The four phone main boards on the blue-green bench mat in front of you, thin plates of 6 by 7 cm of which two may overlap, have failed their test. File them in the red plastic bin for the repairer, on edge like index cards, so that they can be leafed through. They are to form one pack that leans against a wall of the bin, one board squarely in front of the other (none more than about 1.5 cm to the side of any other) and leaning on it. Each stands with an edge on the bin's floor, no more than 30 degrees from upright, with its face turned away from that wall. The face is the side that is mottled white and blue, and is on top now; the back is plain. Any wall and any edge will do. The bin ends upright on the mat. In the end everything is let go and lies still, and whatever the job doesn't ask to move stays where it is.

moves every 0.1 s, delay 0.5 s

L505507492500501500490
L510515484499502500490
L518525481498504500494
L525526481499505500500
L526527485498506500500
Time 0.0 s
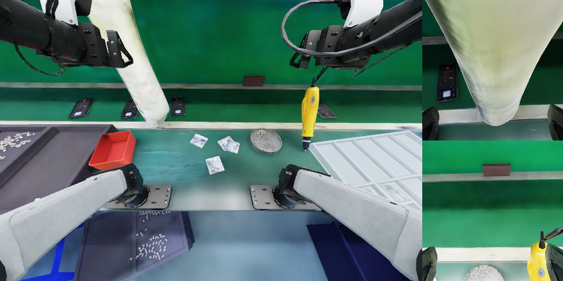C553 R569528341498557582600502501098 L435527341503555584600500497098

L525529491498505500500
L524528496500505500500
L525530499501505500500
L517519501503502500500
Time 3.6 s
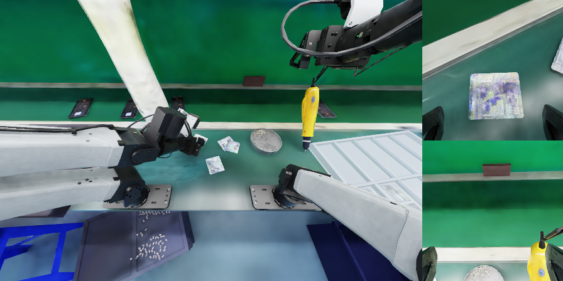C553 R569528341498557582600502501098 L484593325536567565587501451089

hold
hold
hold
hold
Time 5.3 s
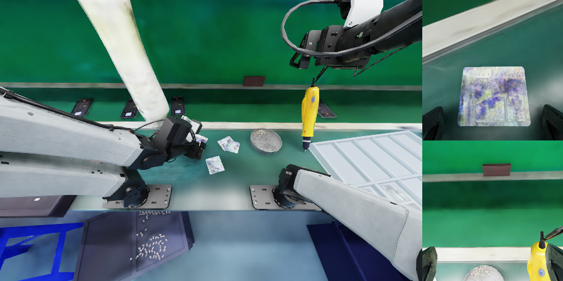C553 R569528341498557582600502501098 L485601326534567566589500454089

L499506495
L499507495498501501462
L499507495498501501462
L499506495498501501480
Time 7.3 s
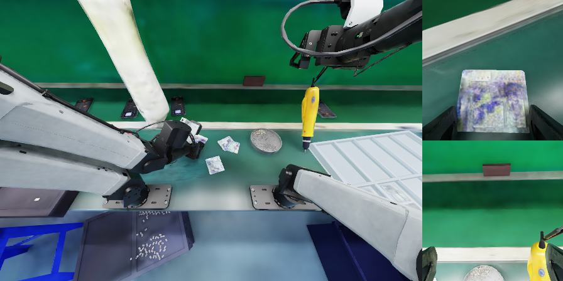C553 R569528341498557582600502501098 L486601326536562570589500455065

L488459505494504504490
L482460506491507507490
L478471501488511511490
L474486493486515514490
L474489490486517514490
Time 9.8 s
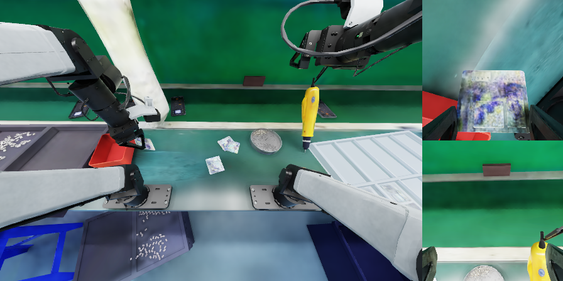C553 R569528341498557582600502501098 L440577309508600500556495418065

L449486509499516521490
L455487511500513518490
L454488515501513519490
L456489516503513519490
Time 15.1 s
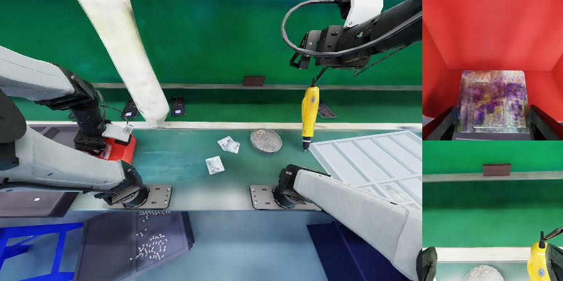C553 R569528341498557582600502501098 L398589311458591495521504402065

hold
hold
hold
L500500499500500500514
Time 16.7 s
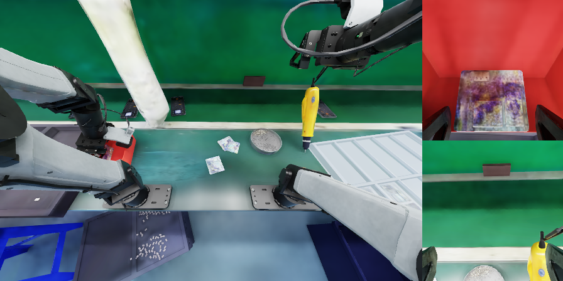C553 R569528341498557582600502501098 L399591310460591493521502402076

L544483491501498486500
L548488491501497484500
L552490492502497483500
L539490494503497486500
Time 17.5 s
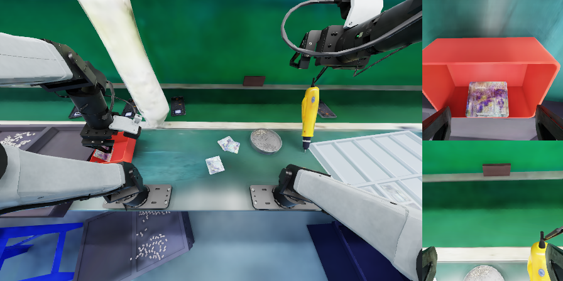C553 R569528341498557582600502501098 L416581310473596496520502402076

L539503500504496486500
L542508501504496485500
L548511504505497483500
L538507506505496486500
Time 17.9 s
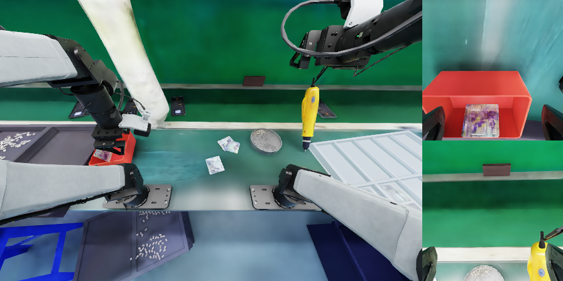C553 R569528341498557582600502501098 L426580310484599498521501402087

L538506509507496486500
L541507512508496485500
L548510512509497483500
L538506511508496486500
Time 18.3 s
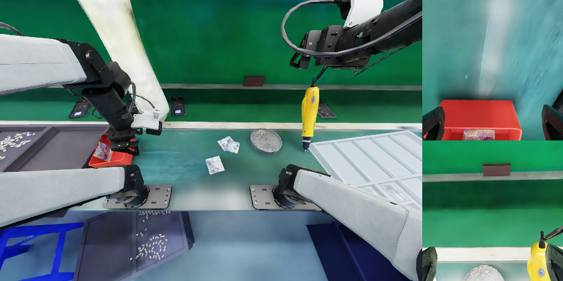C553 R569528341498557582600502501098 L440582310498600502522502402088

L539503511508496485500
L543502510509496483500
L550504507509498481500
L538501506507497484500
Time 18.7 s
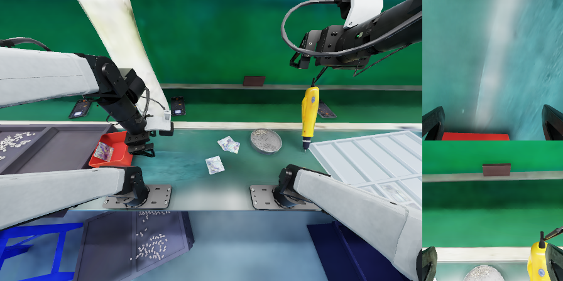C553 R569528341498557582600502501098 L451586311510599505523503403088

L539497506507497483500
L544495504507497481500
L549496499507499480500
L550495495506498478500
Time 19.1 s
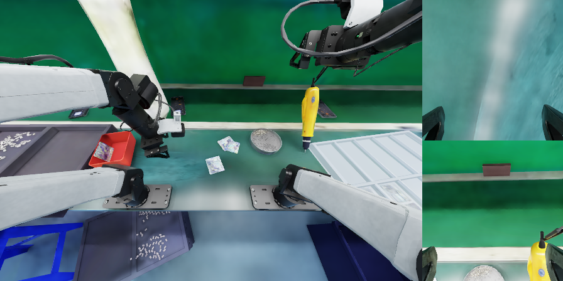C553 R569528341498557582600502501098 L460589312520597510524505403088

L551492494506497476500
L546490496506497477500
L545487495506497476500
L543485496506496476500
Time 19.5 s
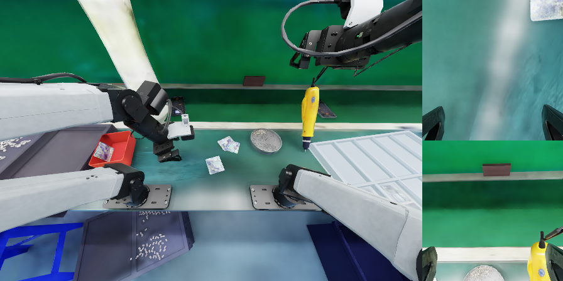C553 R569528341498557582600502501098 L471591310532594514525506403088

L541485495506497477500
L532484500505497481500
L525488503504496486500
L519492503503496489500
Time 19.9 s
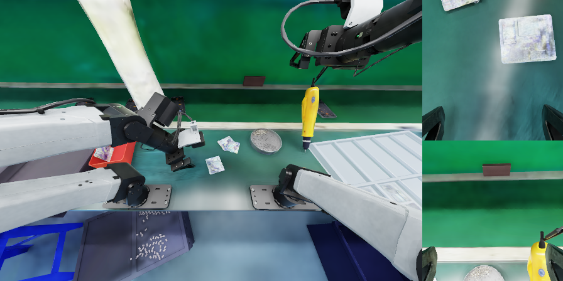C553 R569528341498557582600502501098 L485593305550585517525504403088

L517496500503497491500
L514497501503497492500
L513495503504498493500
L513494504504498493500
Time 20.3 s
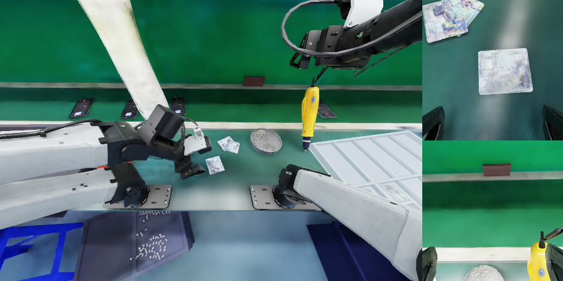C553 R569528341498557582600502501098 L493593300562576518526502403088

L513494503504498493500
L512496501503499494500
L511495502503499494500
L510492504503498495500
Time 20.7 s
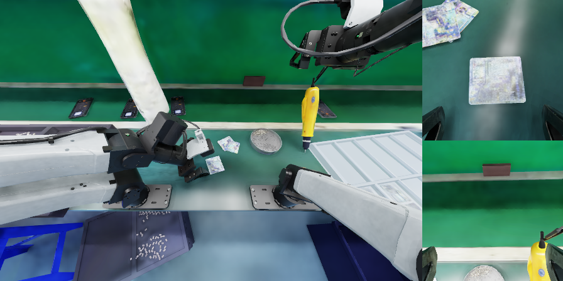C553 R569528341498557582600502501098 L496595298565573518527500404088

L509491505504499495500
L508490506504499495500
L508491506504499495500
L507491505504499496500
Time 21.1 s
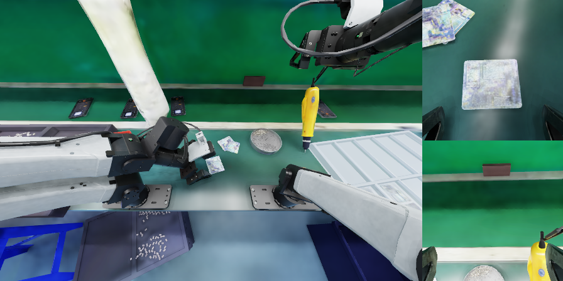C553 R569528341498557582600502501098 L497596297567572519528499404088

L506493504503500496500
L504495503502500498500
L502497502
L501498501
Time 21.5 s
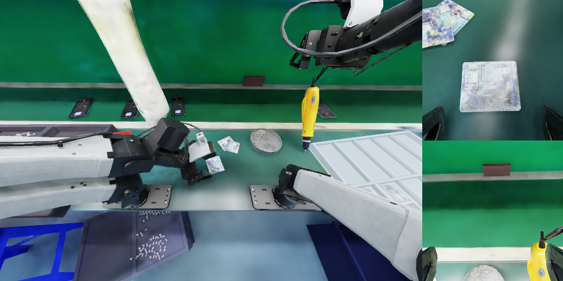C553 R569528341498557582600502501098 L498596297568571519529499404088

hold
hold
L502507501
L504513501
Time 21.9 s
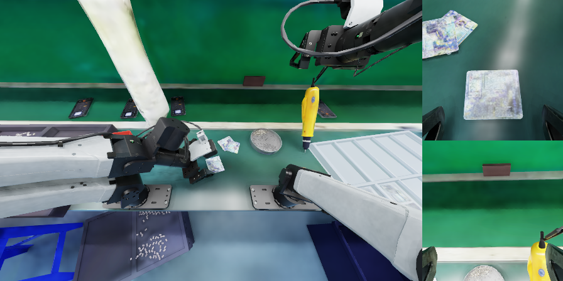C553 R569528341498557582600502501098 L500595298570569521529500404088

L505517501
L505515500499501499500
L507506502501501497500
L506502503502500496500
L502504501501500497500
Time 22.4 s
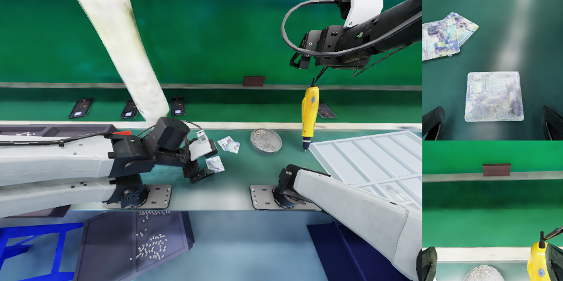C553 R569528341498557582600502501098 L500595298570569522529500404088

L499507499
L497509498
L496512497
L494512496
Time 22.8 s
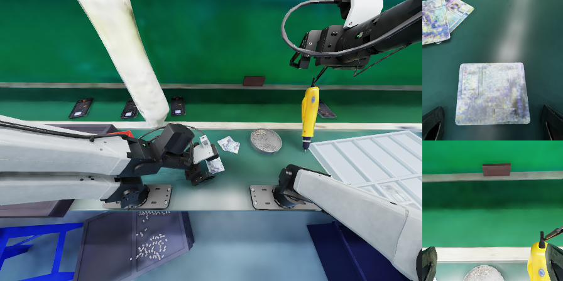C553 R569528341498557582600502501098 L500601298567571520529499404088

L493511495498501503500
L492511495498501504463
L491512494497501505462
L491512494497501505479
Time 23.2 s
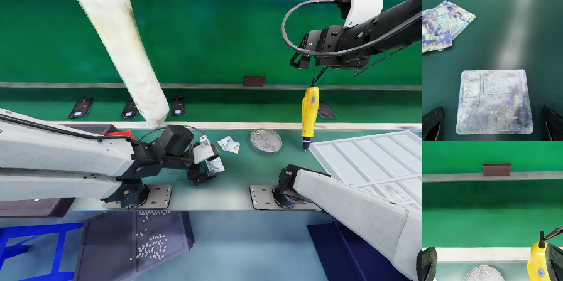C553 R569528341498557582600502501098 L502601299571567522529500404088

L491512494497501505487
L491512494497501505487
L491512494497501505487
L491511494498501504490
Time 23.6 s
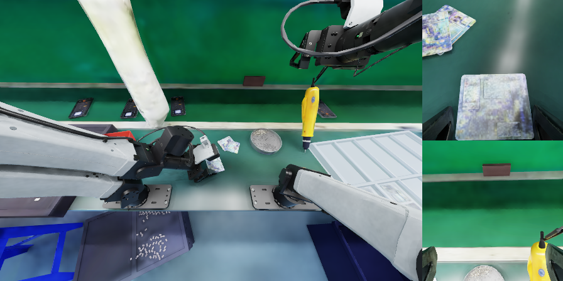C553 R569528341498557582600502501098 L503601299572566522529500404068

L492510495498500504490
L493508496498500504490
L493509496498500504490
L493508496498500504490
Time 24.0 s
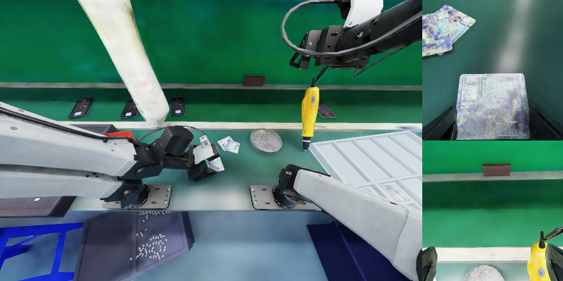C553 R569528341498557582600502501098 L503601299572566522529500404065

L493509496498500504490
L493508496498500504490
L493509496498500505490
L493508496498500504490
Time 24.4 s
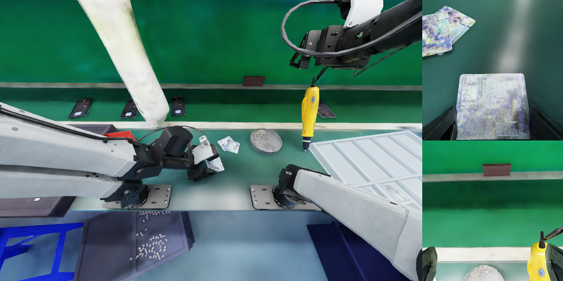C553 R569528341498557582600502501098 L503601299573565522528500404065

L493509496498500505490
L496493498499500502490
L499478501500500500490
L489468505498500506490
L483459513497500510490
L476460518496501513490
L469470515495504517490
L476485504495506513490
L475487502496507513490
L473484506497507512490
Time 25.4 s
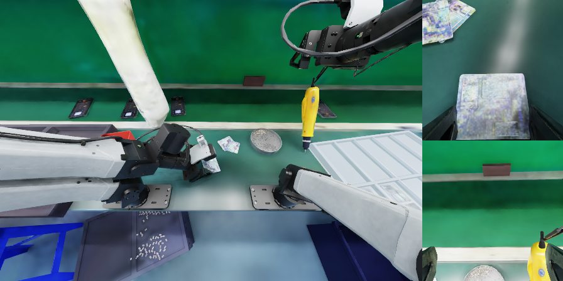C553 R569528341498557582600502501098 L498599299568571521530499405065

L480478513501505508490
L480474515502505507490
L475476512502506509490
L473477514503504509490
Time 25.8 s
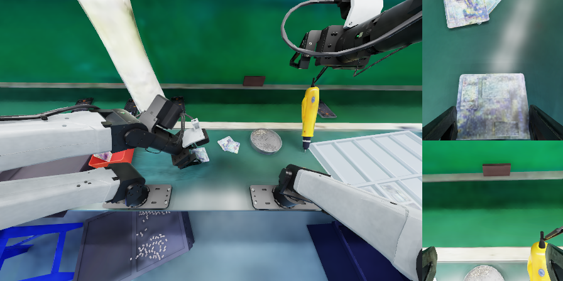C553 R569528341498557582600502501098 L488593304553584516532498405065

L470476514504505510490
L466475512503506512490
L464474513503505513490
L462473513503505513490
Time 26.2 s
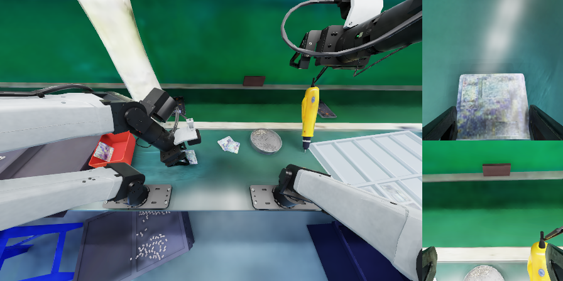C553 R569528341498557582600502501098 L477592304540592507530494405065

L460473511503505513490
L460472510503505514490
L459472509503506514490
L458472509503506515490
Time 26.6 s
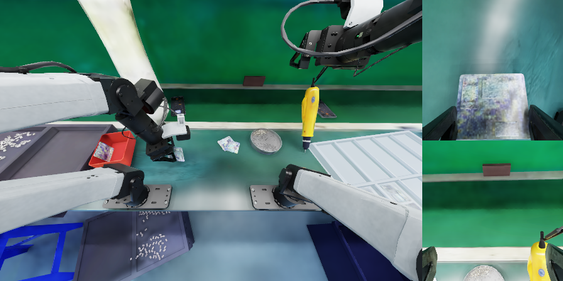C553 R569528341498557582600502501098 L466588305528596502530494405064

L457472509503505515490
L456473509503506515490
L454475510502506516490
L454477510502505516490
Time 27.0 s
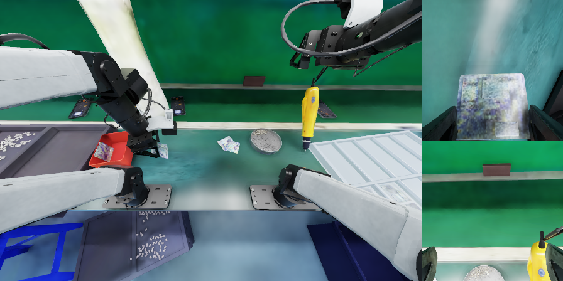C553 R569528341498557582600502501098 L453582305515599498529494404064

L452480512502505517490
L450482513503505518490
L450483514503505518490
L448486517504505519490
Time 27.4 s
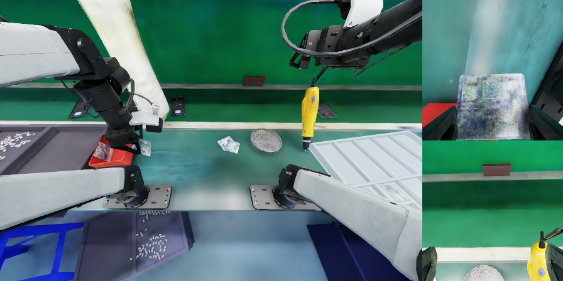C553 R569528341498557582600502501098 L441576305502600495527494404064

L448488520505505519490
L451490522506505519490
L457489523507504517490
L463491523508504515490
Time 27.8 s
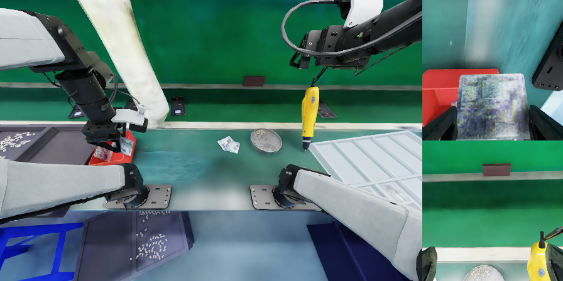C553 R569528341498557582600502501098 L427573304488599489525492404064

L468493522508502513490
L472494520508502512490
L476495518507501511490
L478496517507501510490
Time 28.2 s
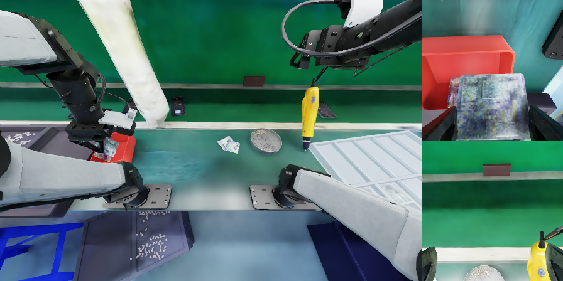C553 R569528341498557582600502501098 L415574304476596485523491403065

L479495517507500510490
L480495516507500509490
L480495516507500509490
L482494515507499508490
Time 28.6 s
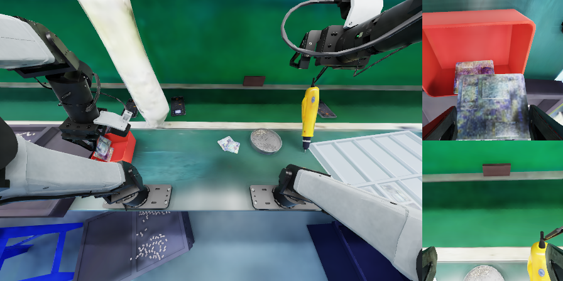C553 R569528341498557582600502501098 L409574306469594486521492402065

L485493515507499508490
L487492515507499507490
L488492514507499506490
L489492514507499506490
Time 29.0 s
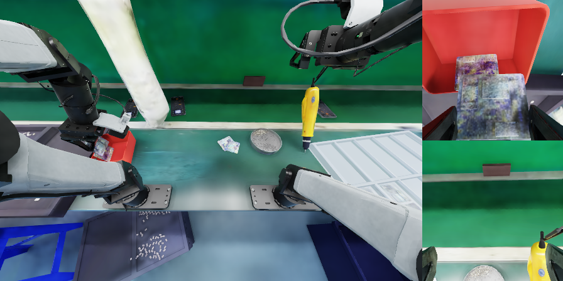C553 R569528341498557582600502501098 L406575307465593486519493402065

L490491513508499506490
L491491512507499505490
L493492509506499504490
L495493507504499503490
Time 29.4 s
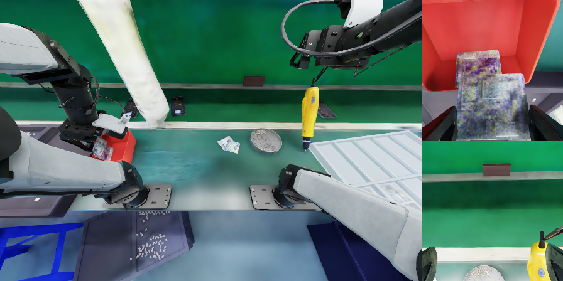C553 R569528341498557582600502501098 L404576307463592486519493402065

L497493505503499502490
L499495503
L500497501
hold
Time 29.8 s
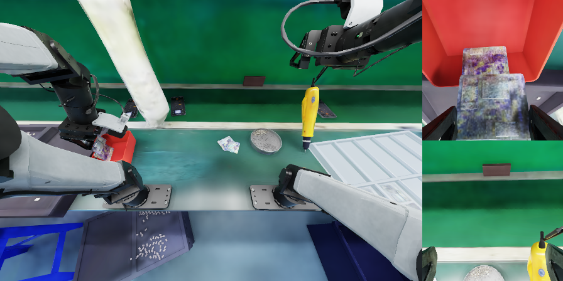C553 R569528341498557582600502501098 L403576309461591488519496402065

hold
hold
L501513499
L500526498
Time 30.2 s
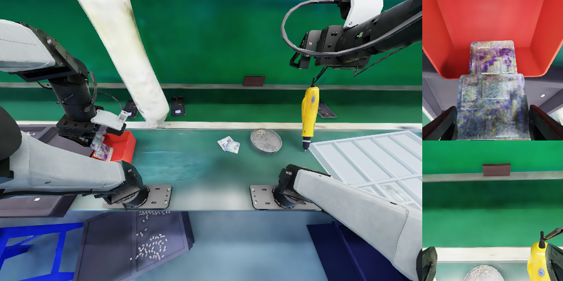C553 R569528341498557582600502501098 L401574311459591491519499402065

L500526498
L500529497
L497527500
L498530498
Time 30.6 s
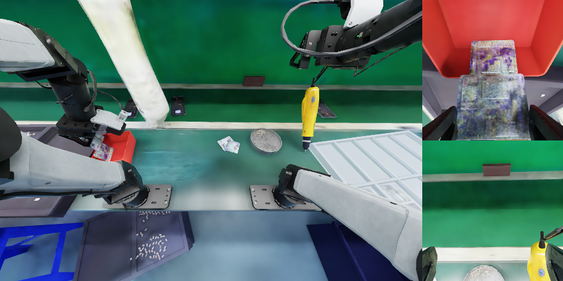C553 R569528341498557582600502501098 L401574311459591492520500402065

L498527498
L498523500
L498520500
L499520498
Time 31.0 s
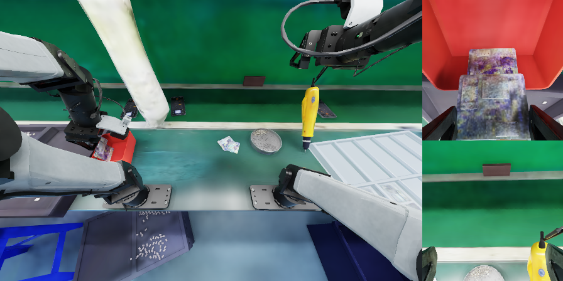C553 R569528341498557582600502501098 L401580311458591492520501402065

L500519497498501498490
L501518497497501498490
L501518497497502498490
L502518496497502498490
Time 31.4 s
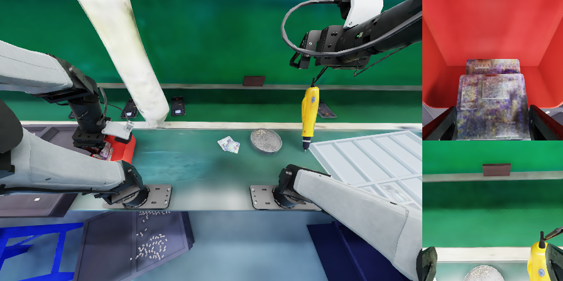C553 R569528341498557582600502501098 L400586311458590492522502402065

L502515495497502498490
L502512495497502498490
L502510495497502498490
L503510495497502497490
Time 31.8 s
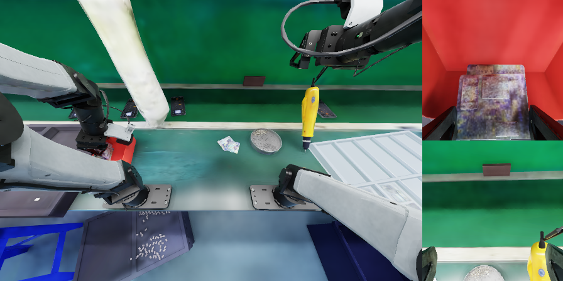C553 R569528341498557582600502501098 L400589311458590493522502403065

L504510494496502497490
L504510494496502497490
L504509495497501497490
L503506497
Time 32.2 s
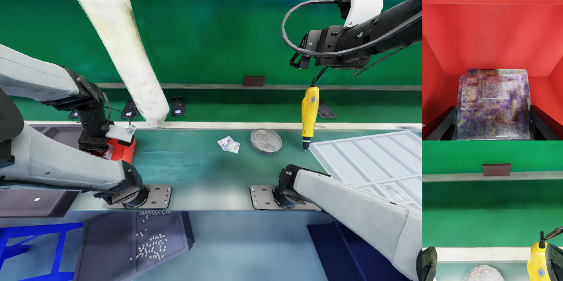C553 R569528341498557582600502501098 L399590311457590493522503403065

L501502499
L501501501
hold
L500500500500500500514
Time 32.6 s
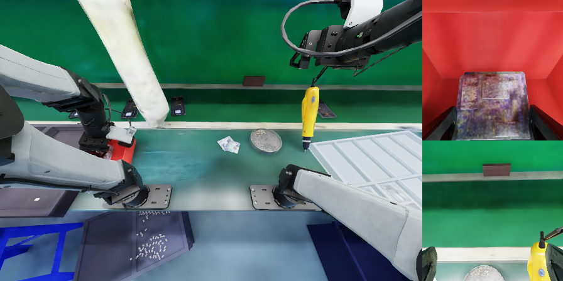C553 R569528341498557582600502501098 L400592310458590491521501402065

L500500500500500500512
L500500500500500500510
hold
hold
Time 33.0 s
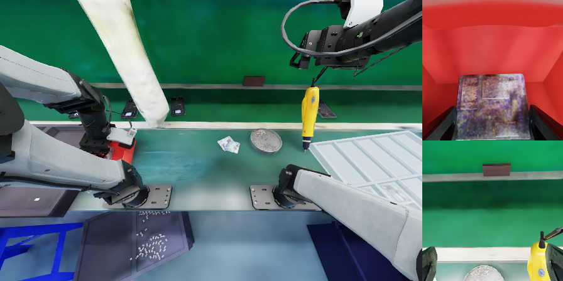C553 R569528341498557582600502501098 L400593310459591490521499402065

hold
L505498501
L509496502
L513485502
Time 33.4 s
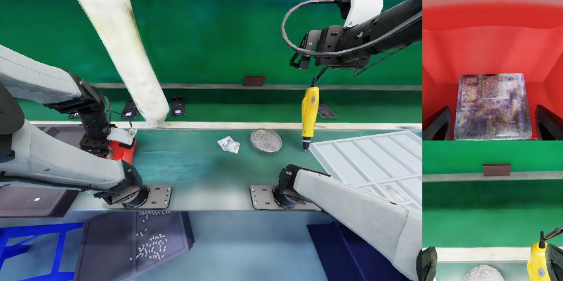C553 R569528341498557582600502501098 L400593310459591490521499402076

L515475502
L524468500502497496500
L532467497504496492500
L535474492503495490500
L542482489502494486500
L547487489502494484500
L551489490503493483500
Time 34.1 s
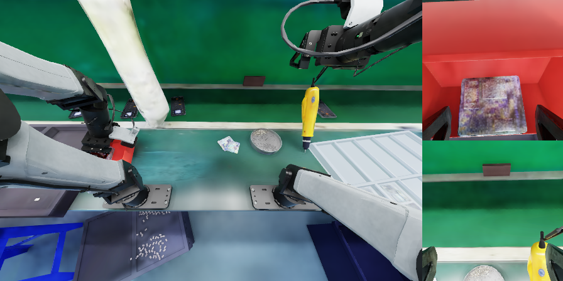C553 R569528341498557582600502501098 L403590311460591490519498402076

L552491492504493482500
L553493494504492482500
L552495496504492482500
L551500501506491482500
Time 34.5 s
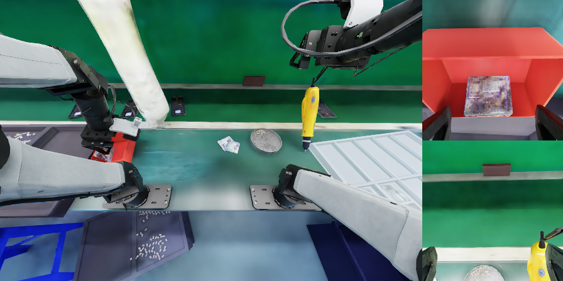C553 R569528341498557582600502501098 L412583310468594493521500402076

L550503506507491482500
L548507507507491482500
L547509513509492482500
L547509518511492482500
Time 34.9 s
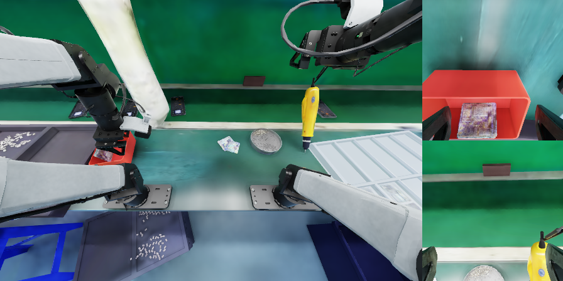C553 R569528341498557582600502501098 L427582309484599496523500403076

L546508521512493483500
L547507524512493482500
L548506525512493482500
L547504525512493482500
